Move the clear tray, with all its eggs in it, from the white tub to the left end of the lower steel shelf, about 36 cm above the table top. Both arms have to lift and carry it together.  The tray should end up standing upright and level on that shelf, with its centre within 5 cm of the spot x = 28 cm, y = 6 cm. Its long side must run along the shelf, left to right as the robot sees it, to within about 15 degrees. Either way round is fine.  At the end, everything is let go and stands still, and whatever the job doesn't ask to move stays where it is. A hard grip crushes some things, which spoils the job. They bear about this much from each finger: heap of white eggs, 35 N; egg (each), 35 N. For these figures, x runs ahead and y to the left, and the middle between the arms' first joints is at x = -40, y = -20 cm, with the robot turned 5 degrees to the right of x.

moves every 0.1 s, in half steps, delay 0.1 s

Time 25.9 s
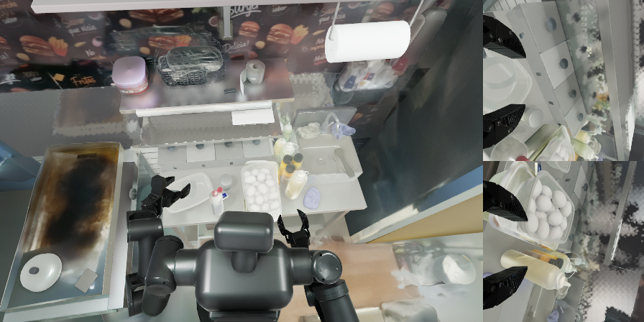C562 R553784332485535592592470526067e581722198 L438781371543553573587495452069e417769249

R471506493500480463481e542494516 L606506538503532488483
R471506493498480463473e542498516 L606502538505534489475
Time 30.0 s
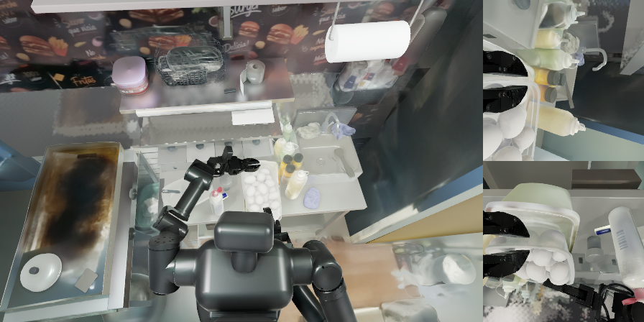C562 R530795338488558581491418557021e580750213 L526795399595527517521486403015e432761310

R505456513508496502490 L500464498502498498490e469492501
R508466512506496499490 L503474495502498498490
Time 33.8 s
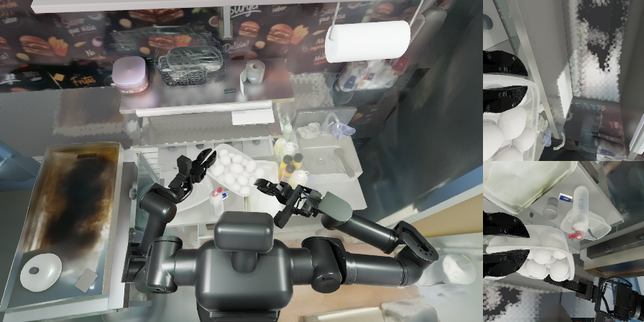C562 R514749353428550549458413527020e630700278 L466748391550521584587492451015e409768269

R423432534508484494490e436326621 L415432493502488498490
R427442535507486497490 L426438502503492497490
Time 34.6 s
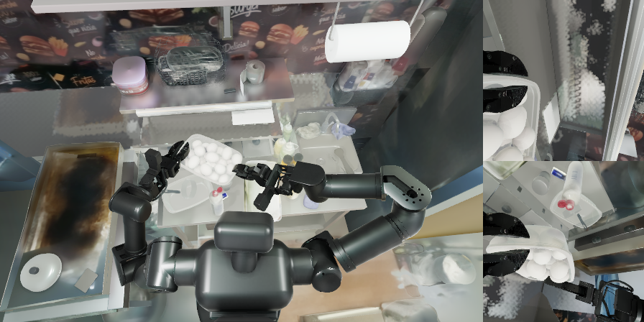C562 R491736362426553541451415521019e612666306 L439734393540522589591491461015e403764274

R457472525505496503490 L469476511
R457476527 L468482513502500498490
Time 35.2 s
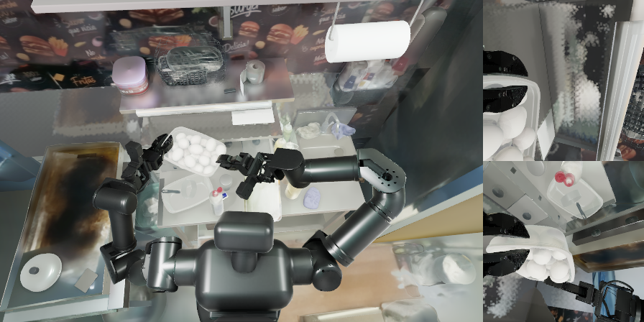C562 R477733369425553539450416519018e598662317 L424731399538521590593490464015e397759276

R442484540 L456490529
R432480548503498503490 L447488535502500498490
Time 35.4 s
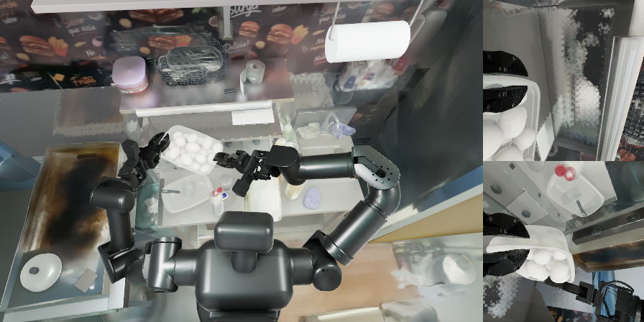C562 R473733372425554538449416519018e595662319 L420731401538521590593490464015e396758277

R458482533 L470490522
R458484533 L472492524
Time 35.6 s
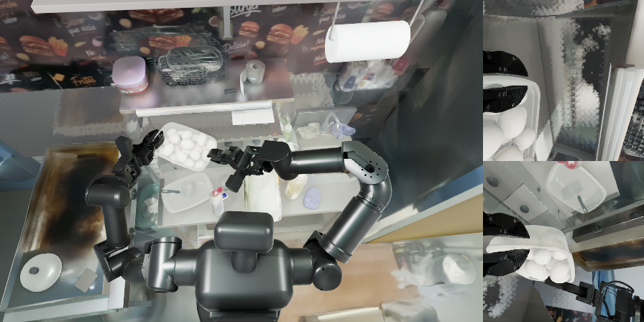C562 R468733375425554538449416518018e589662323 L415731404537521591593490464015e394756278

R443486542502498502490 L459496534
R433486550 L448494541502500498490
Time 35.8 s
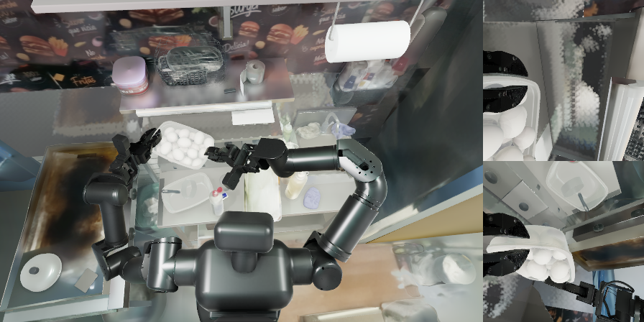C562 R462733379425554537449416518018e584663326 L409732408537521590593489464014e392754279

R457484535 L472494524e496490520
R461486538 L475494527500500498490
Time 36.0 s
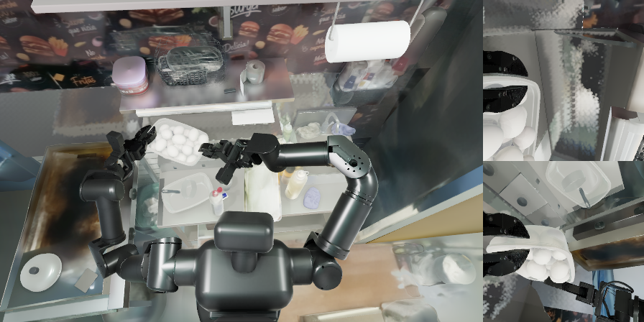C562 R458734383425554537448416518018e580664328 L405732411536521591593489465014e391752281

R452488551503502503490 L464498539502498498490
R441488560506502501490 L454496547
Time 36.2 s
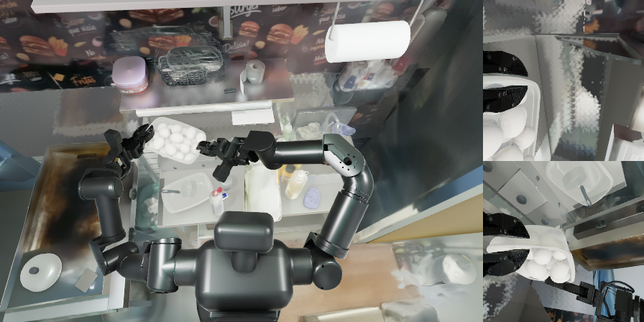C562 R454735387425554538448416518018e575665331 L400733415536521591593489466014e390751283

R461484538e473524520 L477494530
R471484545510504502490e480526518 L483494531500496500490
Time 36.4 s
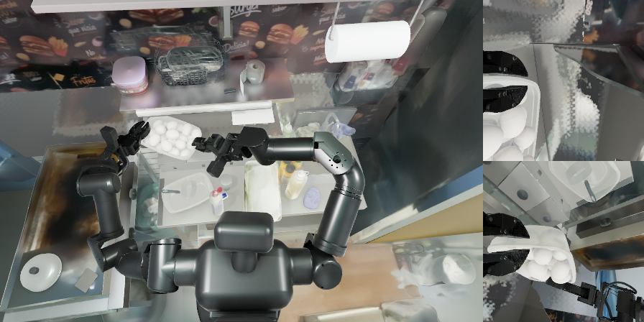C562 R451735391426555538447417517017e571668333 L396734418535521591594489467014e390750286

R471486563512508503490 L478496542502494500490
R467488573514510501490 L472496549502492498490
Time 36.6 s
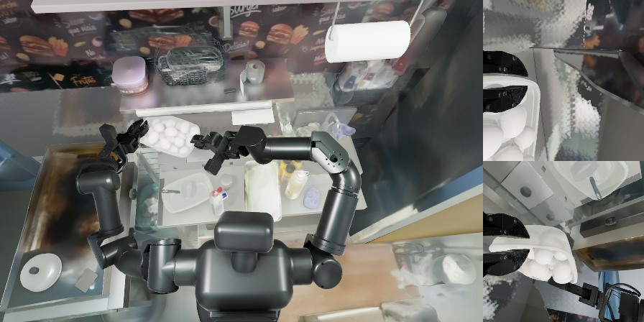C562 R449736395427554541447417516017e569669334 L395735421533521592594488469014e390749287

R476486577518510500490 L479496538502484498490
R489488577522510501490 L488494528502478500490
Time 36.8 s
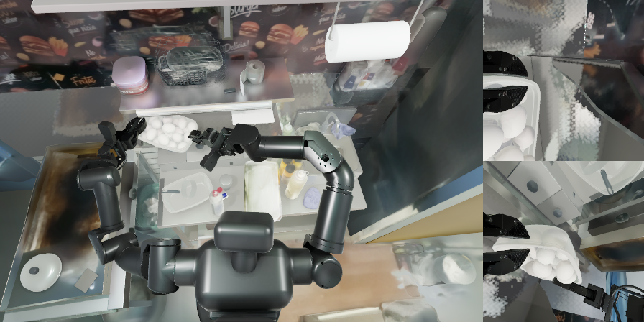C562 R447736404430552548446416512014e564671336 L390736427526521594596488476014e391749291

R495490569520510501487e480532514 L496492520504480501490
R493488558518506500488e489536514 L501488513504482499490
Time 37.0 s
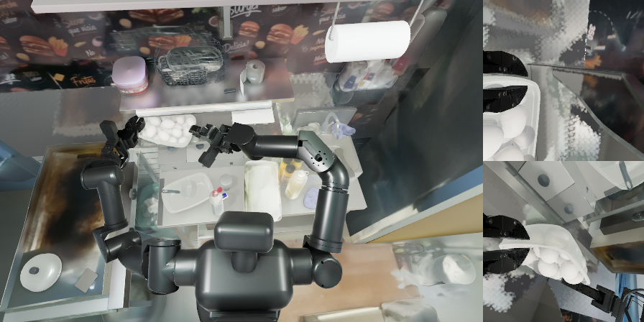C562 R447737411432549554445417507012e562674337 L388737429517521596598489485014e393751292

R492488545516504504488 L503490507502484498490
R492488535514504503490 L505490503502488498490
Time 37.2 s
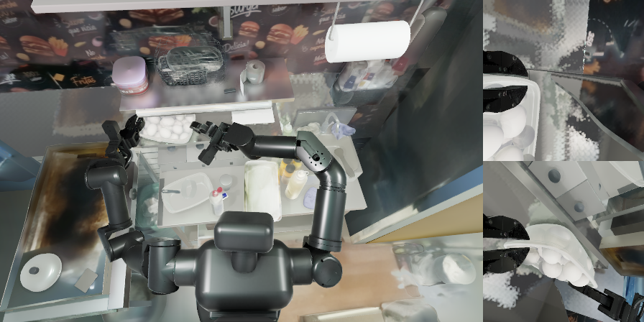C562 R447737415433547557445416505012e561676338 L387737429512521597599489490014e395752293

R491488521507502504490 L510490502
R490488516507500504490e501524506 L510492502502496500490
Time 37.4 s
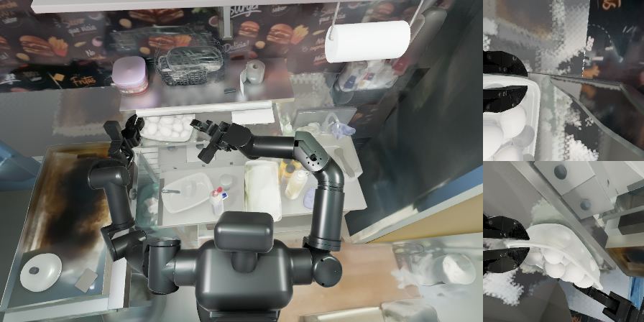C562 R447737418434545560446416502011e560678338 L386737429507521598599489495014e397753293

R491488521510502502490e502530509 L510492502502494500490
R492490519505502503490 L512492501502496498490
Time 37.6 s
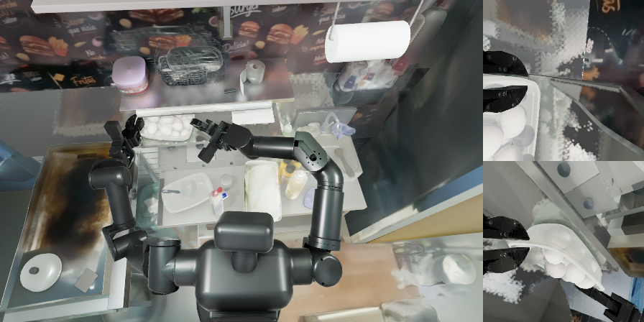C562 R447736420434543562445416499011e560680339 L386737429503521598599489499014e398754294

R491490510 L514494501
R493494505 L514498501
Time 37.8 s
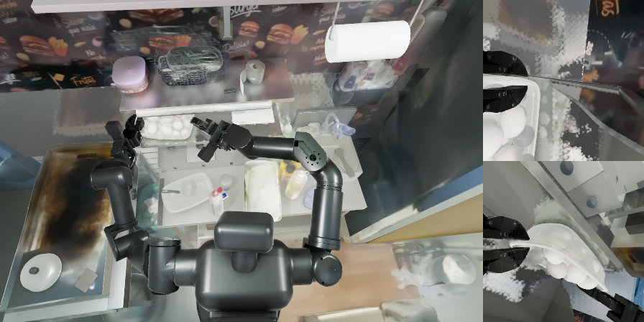C562 R447736421434542562445416499011e560682339 L385737429502521598599489501014e399755294

R493500503 L512502503
R493504503e505526505 L512506503
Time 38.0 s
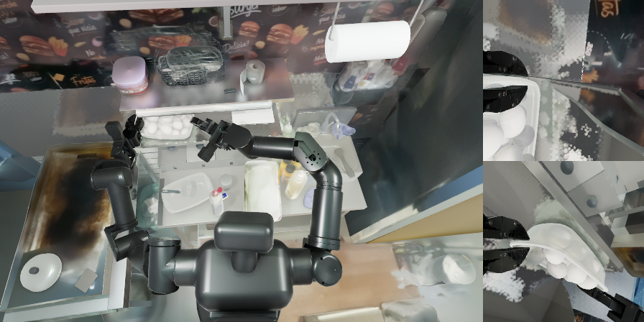C562 R447736422434541562446416498011e560683340 L385737429502520598599489501014e399755293

R495508503e506532508 L510512502
R498512502 L512516501
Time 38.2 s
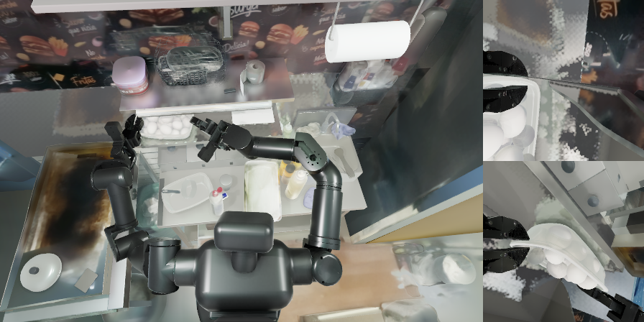C562 R447736422433541562446416497011e560684340 L385736430502519598599489501014e399755293

R498512500 L512516501
R500512500 L514516501
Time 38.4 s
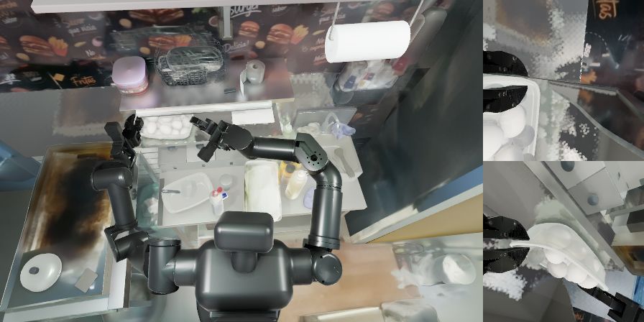C562 R446736422433540563447415497011e561685340 L384736430502518598599489500015e399755293

R500512500 L514516501
R500512500 L514516501
R500512500 L514516501
R500512498 L514516501
R500512498 L514516501
R500512500 L514516501
R500512500 L514516501
R500512500 L514516501
R500512500 L514516501
R500512500 L514516501
R500512498 L514516501
R500506500498502500519 L508508500496502499522
R500500500498502500519 L500502500496502499522
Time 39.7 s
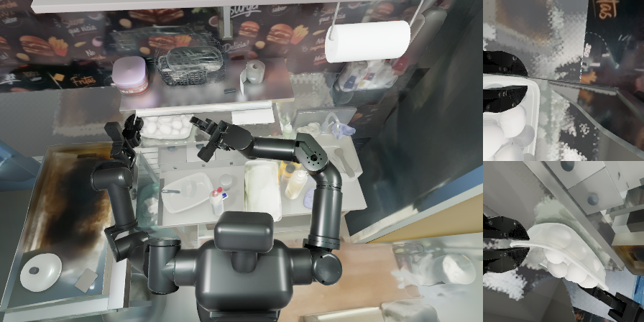C562 R446736422433540563447415498012e561686340 L385736430502519598599489500017e399755293

R502498498498500500517 L498498498496502499518
R506500499498500500507 L491492496500500500507
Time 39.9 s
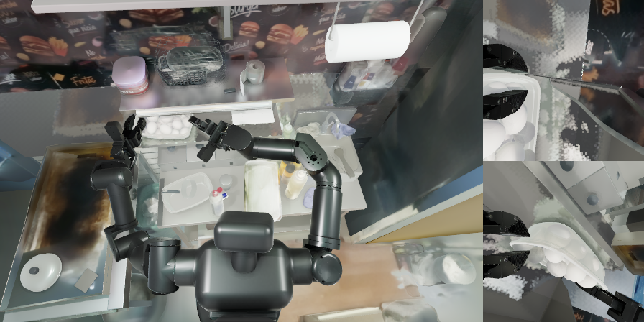C562 R446736421433540562447415497025e561685340 L385737429504520598599488499031e399755293

R518496492e525510499 L489480483
R526492483e537508498 L489472469
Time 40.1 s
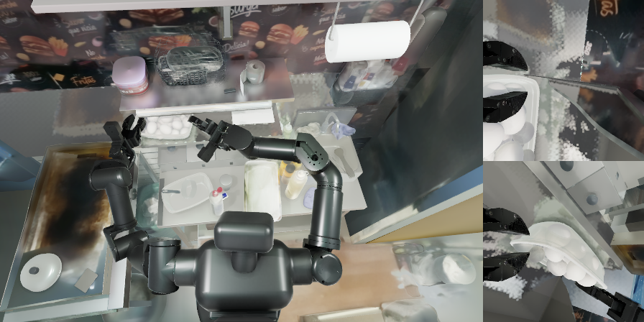C562 R447735420433540562446416497029e563686340 L385735428505519598599487498035e398754293

R541490474 L483462449
R549490464 L481460432
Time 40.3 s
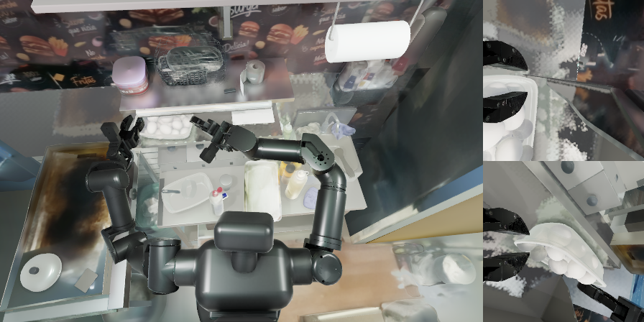C562 R451734417433540562447415497029e568685339 L385732423505519598599487498035e397755291

R555488463 L476464423
R555492463 L475468420
